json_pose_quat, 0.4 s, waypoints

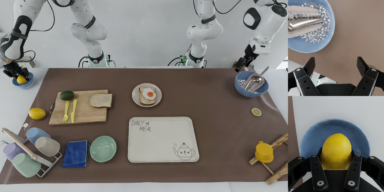R 288 -859 50, 0 1 -100, 5 -100 -1, 53. L 366 547 208, 0 0 -100, 50 -87 0, 84. Camera 1065 -56 889, -59 2 -80, 2 100 1
{"right": {"position": [0.288, -0.859, 0.050], "rotation": [0.006, -1.000, -0.022, -0.002], "gripper": 0.053}, "left": {"position": [0.366, 0.547, 0.208], "rotation": [0.000, -0.966, -0.259, -0.002], "gripper": 0.084}}

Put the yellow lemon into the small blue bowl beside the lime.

{"right": {"position": [0.287, -0.859, 0.030], "rotation": [0.001, -1.000, -0.021, -0.001], "gripper": 0.013}, "left": {"position": [0.365, 0.546, 0.208], "rotation": [-0.001, -0.966, -0.257, -0.003]}}
